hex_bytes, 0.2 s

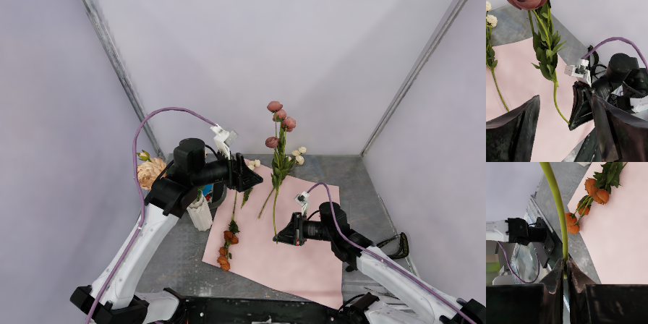R 99 698 253, -89 36 28, 45 80 39, 3. L 18 480 352, 87 23 44, 50 -46 -74, 56. Camera 884, -2 77 64, 100 2 0

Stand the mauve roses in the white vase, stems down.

7FF7EB7E98368017DBFFF8208008427CB7DA7E3508
